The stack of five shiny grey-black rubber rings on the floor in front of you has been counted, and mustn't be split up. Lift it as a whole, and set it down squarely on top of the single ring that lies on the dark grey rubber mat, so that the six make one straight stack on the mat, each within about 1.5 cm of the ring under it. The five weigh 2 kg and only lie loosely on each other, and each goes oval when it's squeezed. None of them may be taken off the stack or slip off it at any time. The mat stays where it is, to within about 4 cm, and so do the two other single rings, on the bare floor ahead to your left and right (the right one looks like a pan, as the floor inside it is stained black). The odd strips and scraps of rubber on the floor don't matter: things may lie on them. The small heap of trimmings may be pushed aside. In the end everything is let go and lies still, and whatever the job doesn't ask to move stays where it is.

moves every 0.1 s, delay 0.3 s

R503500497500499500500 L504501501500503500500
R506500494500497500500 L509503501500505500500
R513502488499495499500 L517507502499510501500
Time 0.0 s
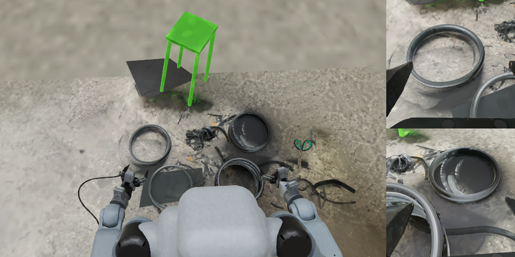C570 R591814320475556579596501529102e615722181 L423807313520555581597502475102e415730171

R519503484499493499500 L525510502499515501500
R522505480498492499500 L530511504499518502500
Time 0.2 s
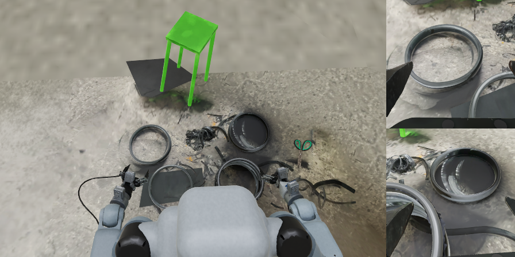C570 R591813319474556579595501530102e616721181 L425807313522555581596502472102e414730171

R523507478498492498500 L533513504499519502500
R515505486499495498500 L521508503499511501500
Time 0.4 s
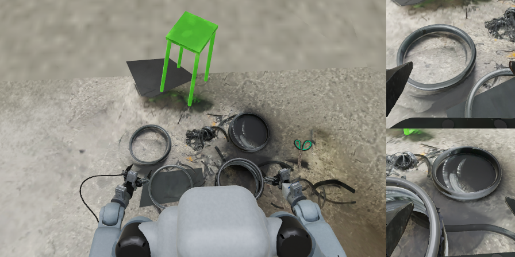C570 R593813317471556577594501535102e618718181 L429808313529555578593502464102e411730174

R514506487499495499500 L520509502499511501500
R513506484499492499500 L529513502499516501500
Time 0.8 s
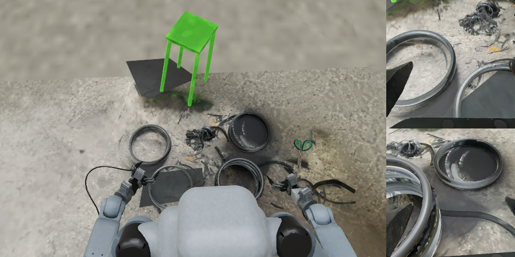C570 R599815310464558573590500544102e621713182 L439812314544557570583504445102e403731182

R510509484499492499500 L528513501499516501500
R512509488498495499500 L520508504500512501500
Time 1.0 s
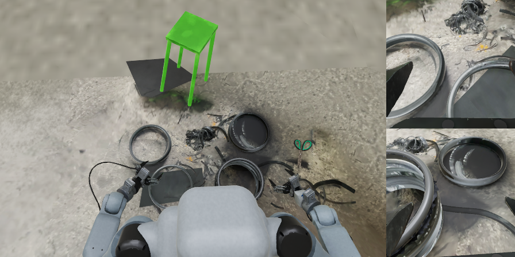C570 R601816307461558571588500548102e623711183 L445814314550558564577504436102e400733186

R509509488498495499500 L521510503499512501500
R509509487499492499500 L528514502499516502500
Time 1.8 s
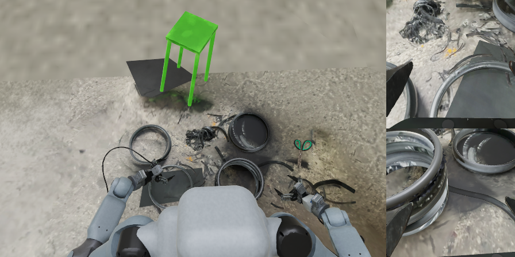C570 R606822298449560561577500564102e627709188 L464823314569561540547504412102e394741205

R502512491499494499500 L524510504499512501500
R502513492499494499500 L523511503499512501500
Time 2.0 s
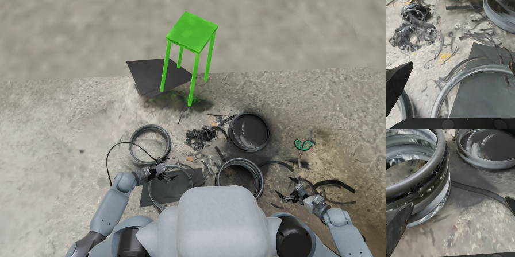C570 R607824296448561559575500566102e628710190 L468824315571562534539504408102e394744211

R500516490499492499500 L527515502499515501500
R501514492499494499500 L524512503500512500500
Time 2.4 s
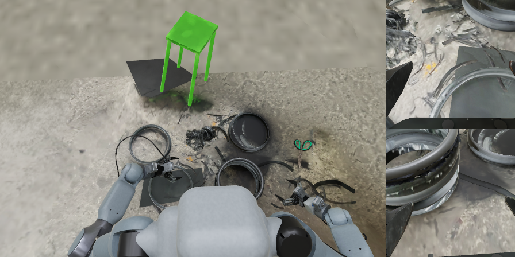C570 R606829292443562553568500574102e630712193 L479829315575563518520504402102e397750222

R498515494499494500500 L526511503500512501500
R497516494499494499500 L523513503499512501500
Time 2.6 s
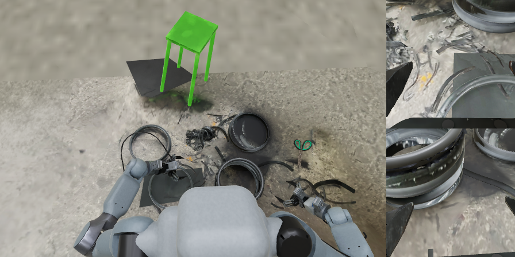C570 R606832291441563550565500576102e631714195 L483832315577563511512503401102e400753228

R495519493499493499500e495518506 L527517501498515501500
R496516493499494499500e493518503 L525513504499512501500
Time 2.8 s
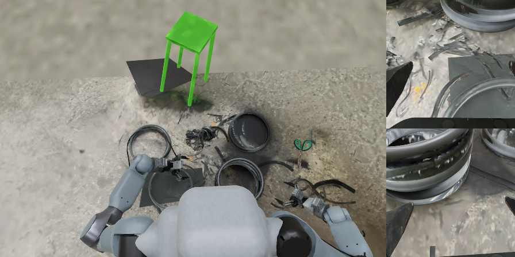C570 R605835289438563547561500579102e631716197 L489835316577564503501503400102e403756234

R495517495500495499500 L522514503499511502500
R494518496500494500500 L522516500499513502500
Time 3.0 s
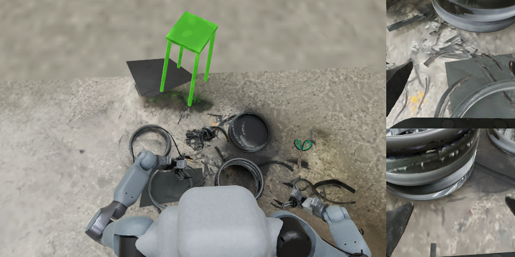C570 R604839288437564544557500582102e631718199 L494837315576565495492502400102e407758240

R492517495499494500500 L525513501499512500500
R497510497499497499500 L511509502500506501500
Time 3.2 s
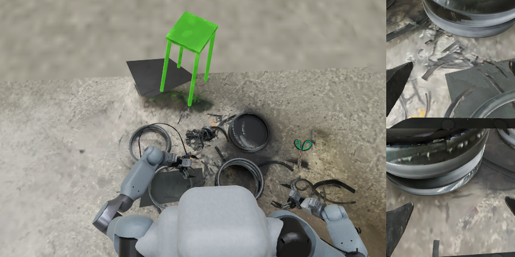C570 R603842287435565540553500585102e629722199 L499840316575565488483502401102e412761247

R496508498499498500500 L508509501500505501500
R496510497499497500500e493512502 L510508500499506501500
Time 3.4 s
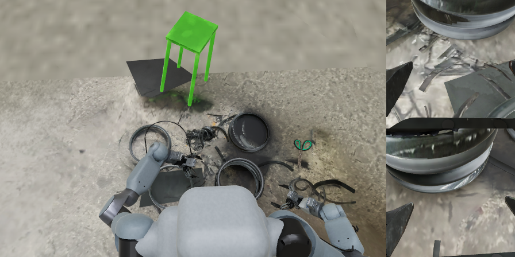C570 R601845286434565537549500587102e629725201 L505842316573566481474501403102e416762253

R495510497500497500500e492513501 L513507501499506500500e508497521
R497507500500498500500 L508506501500504501500e504496519
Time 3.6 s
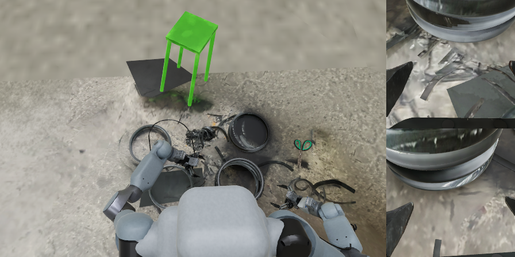C570 R600847285433565536548501588102e628726202 L507844316572566478470501405102e419763257

R498505500 L505507500500504501500
R498505499 L505504500500503501500
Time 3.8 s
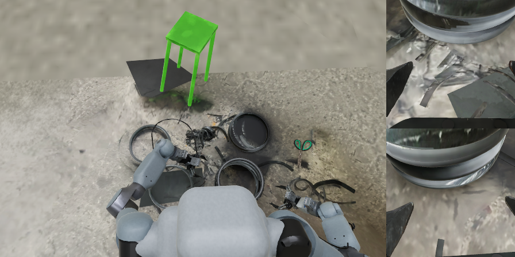C570 R599849284432565534546501589102e627728203 L510845316571566474466500406102e421763260

R498505498500498500500 L505504501500503501500
R497505498 L505504500499503500500
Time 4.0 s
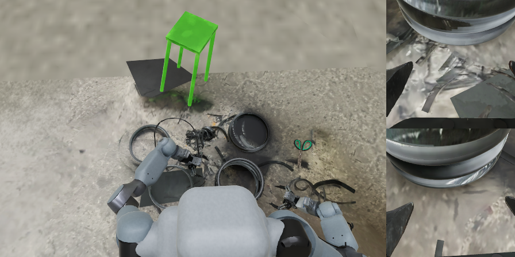C570 R599850285432565533545501589102e626730203 L511847316570566472463500407102e422762263

R497505499e494508500 L507504500499503500500
R497505498500499500500e494508499 L504504500e500495512
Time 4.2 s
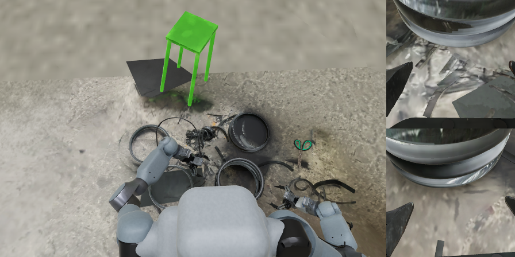C570 R598851284432566532544501590102e626731203 L512847316569567471461500408102e424762265

R500502501 L501502500e497495509
R502500502 L497502500
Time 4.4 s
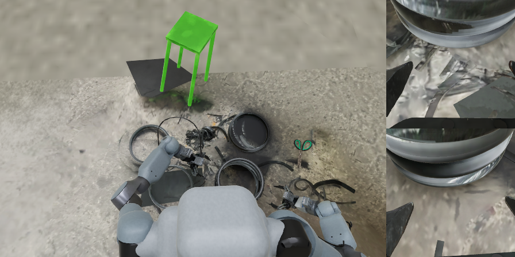C570 R598852284431566532543501590102e626732204 L513848316568566469459500409102e425762266

L498501500
hold
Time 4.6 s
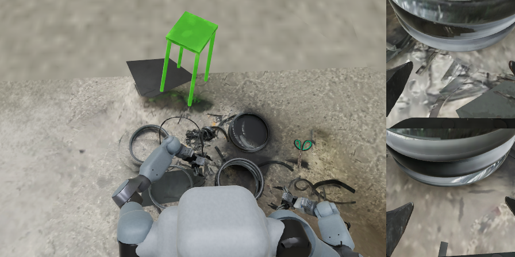C570 R597853283431566531542501591102e625733203 L515848316568566468458500409102e426761268

hold
R489508503 L508509496500501501500
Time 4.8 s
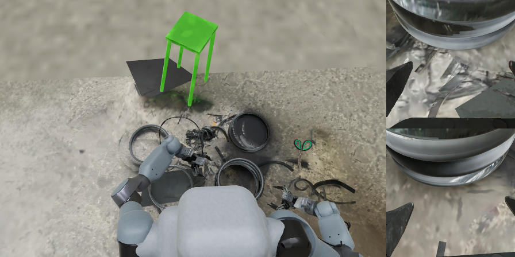C570 R597853284431566531542501591102e625733204 L514848316568566468458500409102e425761269

R477516506499500499500 L517517492
R471521508 L524522488500501501500
R474520508500499499500 L520523488
R482516507 L514518489
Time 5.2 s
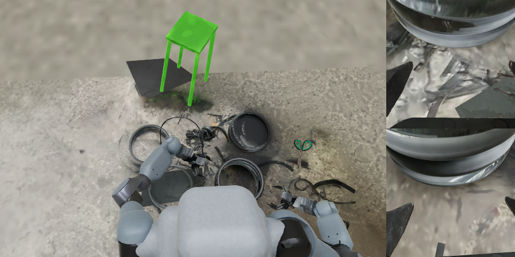C570 R595855284432566531542501591102e623735204 L516851316567567468458499409102e427761269

R486514505 L511515492
R490514504 L510514494
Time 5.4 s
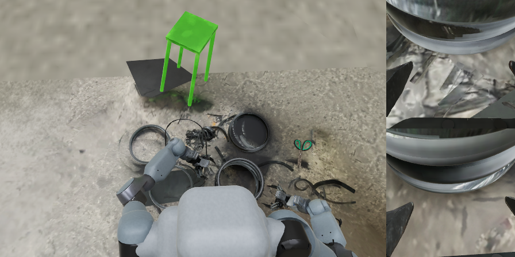C570 R590860286432567530542501591102e621738205 L521855314566568468457500410102e431762269

R491512503 L509512494e506500503
R493510502 L507510495e503499504
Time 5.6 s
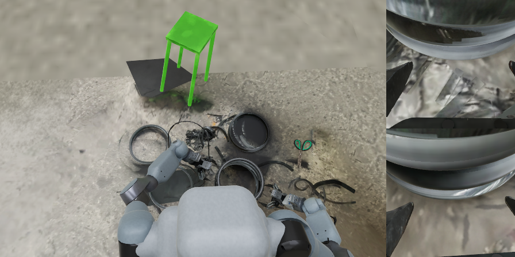C570 R586863287432567530541501591102e619741206 L523858312566568468457499410102e434763269

R494508502 L504508497
R496507501 L505506498
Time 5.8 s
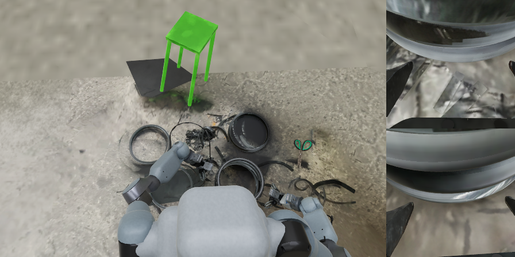C570 R584865288432567530541501591102e618743207 L525861311566568468457499410102e435764270

R497507501 L504506499
R497508501 L503507499
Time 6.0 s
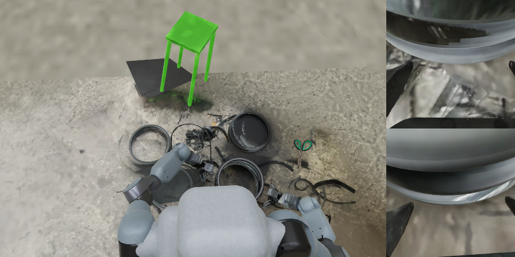C570 R583867289432567530541501591102e617745208 L526863310566568468457499410102e436764271

R496508501 L503507499
R497506500 L502506499
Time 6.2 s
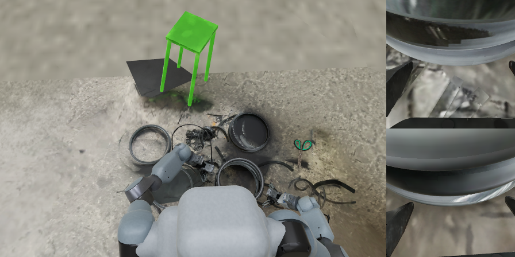C570 R583868289432567530541501591102e616746209 L527864309566568468457499410102e438764271

R498503500 L501504499e498498503
L498503498e496498501
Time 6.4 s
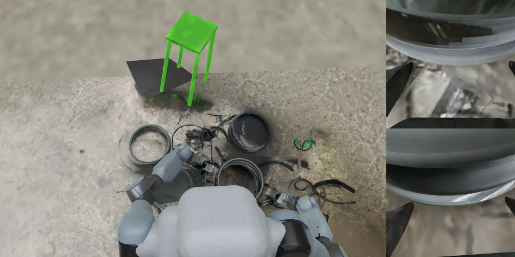C570 R582870289432567530541501591102e615747209 L527865309566568468457499410102e439764272

L498503497
L498503497
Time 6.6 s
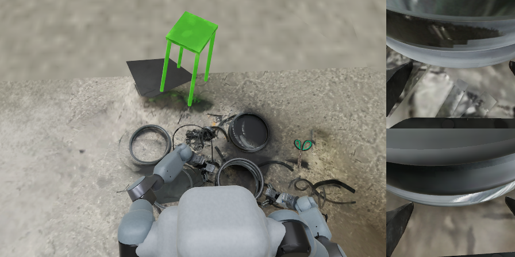C570 R582870290432567530541501591102e615747210 L528865310567567468457500410102e440764272

L498503497
L498503497
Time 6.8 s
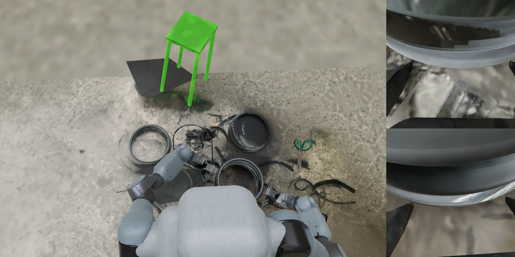C570 R582870290432567530541501591102e615747210 L528865310567567468457500410102e439763273

L498503497
L498503497
R498500500 L499501497500499501500
R497499500 L500499497
R494498502500501502500 L505498495500500499500
R490496505501500503500 L510496495500501497500
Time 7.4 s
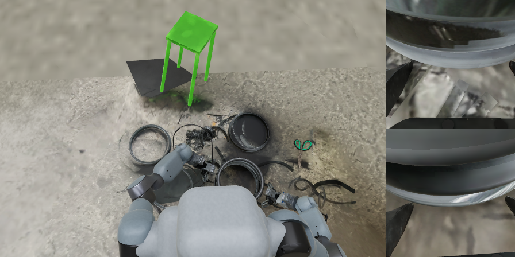C570 R582870290432567530541501591102e615747210 L528865310567567468457500410102e439763273

R486495507503500505500 L515495494499501495500
R482494510504500506500 L520493493498500493500
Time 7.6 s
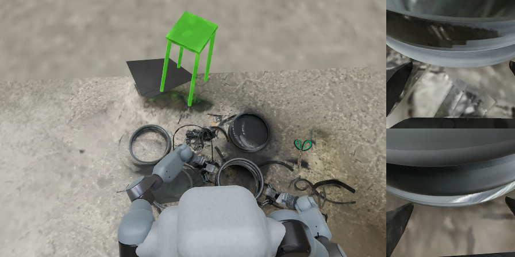C570 R582870290432567530542501591102e615747210 L528865310566568469458500409102e438763272

R480493511504500507500 L523492492498501493500
R477493512504500507500 L526491491498501492500e510500505
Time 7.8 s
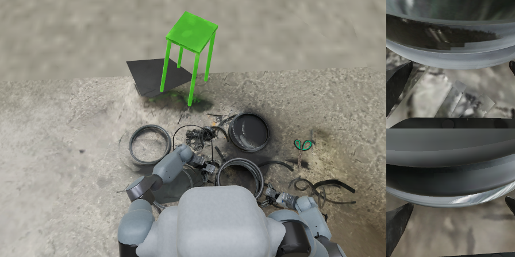C570 R581870290432567530542501591102e615748210 L529865309567567469457500410102e439763272

R476492513504500507500 L528490491498501492500e510499506
R474491514504501508500 L529489491499502493500
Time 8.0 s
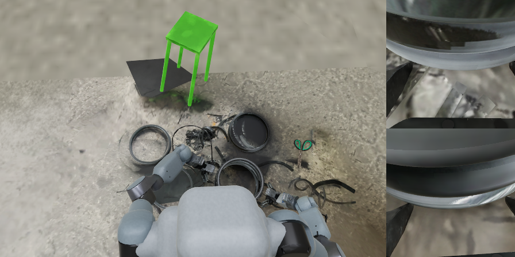C570 R581870290430565531541501591102e614749211 L529865309569565468458500409102e440763272

R475488514505501507500 L529486491499502493500
R480485514505500506500 L529483492499501492500
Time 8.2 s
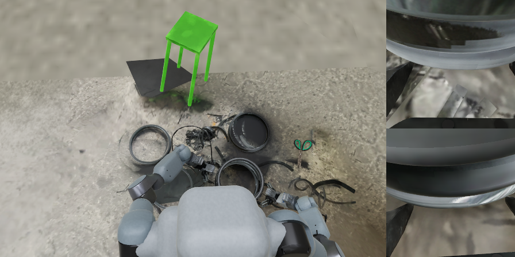C570 R580870291429563531541501591102e613750212 L530865309571563468458500409102e440763273

R483478515505500505500 L528476492499501492500
R482473516504500505500 L527470493500501493500
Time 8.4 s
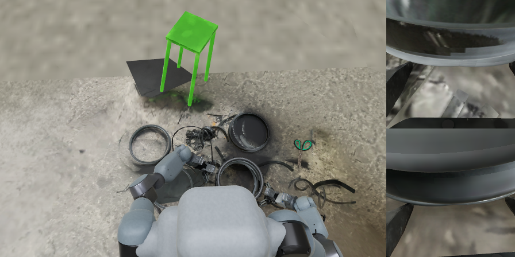C570 R578870291427561532541502591102e613751212 L531865309571562467458500409102e441763274

R484477516504500505500 L526473495500501494500
R484483516505500504500 L526479496500502494500
